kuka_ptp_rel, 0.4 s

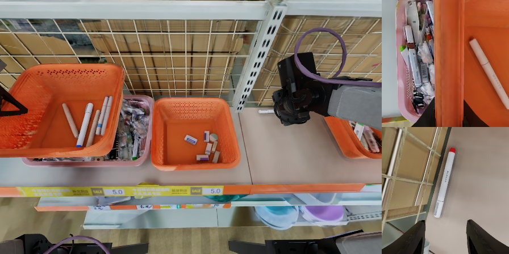R joints 11 95 61 -28 26 83, 396 -310 117, 51 -35 -78, -86 -28 -43, 37. L joints 27 88 85 -73 20 20, 307 402 221, 36 -21 -91, 3 -97 23, 13. Camera 53 4 553, 53 -2 -85, -1 -100 1

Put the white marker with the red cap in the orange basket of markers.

R: PTP_REL {A1 -4.57, A2 4.18, A3 -0.89, A4 6.39, A5 -1.56, A6 -0.18}
R: GRIP(36.5)
L: GRIP(0.0)
